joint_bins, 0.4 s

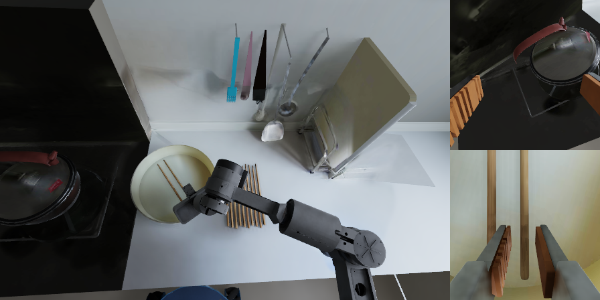R joints -140 -88 69 -93 73 34, 428 -33 52, 35 25 -90, 57 -82 -1, 17. L joints -113 14 -107 -110 118 -6, 280 491 409, 77 -2 -64, -34 -86 -38, 68. Camera 202 -100 713, 54 -7 -84, -5 -100 5

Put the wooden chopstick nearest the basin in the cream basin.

161 136 133 159 142 126 60 128 128 128 128 128 128 252
